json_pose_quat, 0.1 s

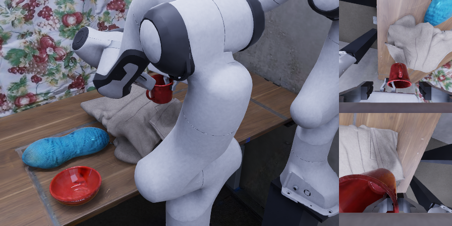R 429 -2 273, -2 20 -98, -95 -32 -4, 6. L 429 125 328, 13 -68 -72, 98 22 -3, 78. Camera -455 628 856, 69 -49 -54, -58 -82 0
{"right": {"position": [0.429, -0.002, 0.273], "rotation": [0.075, -0.810, 0.577, 0.068], "gripper": 0.006}, "left": {"position": [0.429, 0.125, 0.328], "rotation": [0.284, 0.575, 0.727, -0.243], "gripper": 0.078}}

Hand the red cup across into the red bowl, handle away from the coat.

{"right": {"position": [0.422, -0.002, 0.278], "rotation": [0.082, -0.809, 0.578, 0.068], "gripper": 0.000}, "left": {"position": [0.432, 0.122, 0.330], "rotation": [0.294, 0.571, 0.729, -0.235]}}
